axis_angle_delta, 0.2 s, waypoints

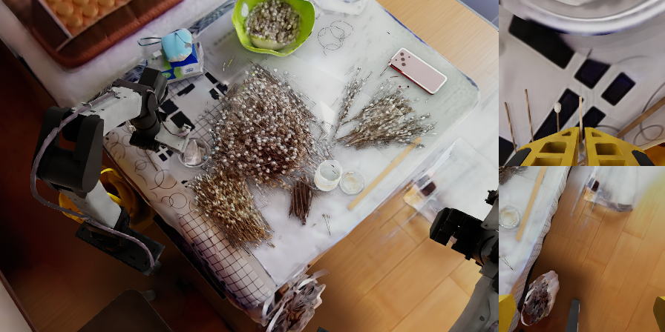R 274 -353 309, 43 1 -90, 0 -100 -1, 94. L 261 363 30, 1 1 -100, -98 -19 -1, 2. Camera -59 -77 1088, 33 17 -93, 45 -89 0

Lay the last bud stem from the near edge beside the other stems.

right position: 0.0 0.0 0.0
left position: -0.1 0.1 -1.8; rotation: -0.11 0.40 -0.91 3.9; gripper: 0.0
